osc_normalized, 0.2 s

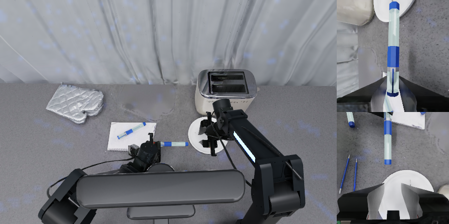R 359 -156 133, 11 37 -92, 99 -4 11, 31. L 353 18 95, 67 -32 -67, -69 6 -72, 18. Camera 70 -19 929, 47 -1 -89, -6 -100 -2

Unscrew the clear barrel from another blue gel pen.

[0.000, 0.000, 0.000, 0.000, 0.000, 0.000, 0.24, 0.010, -0.032, 0.012, 0.002, -0.050, -0.001, 1.00]
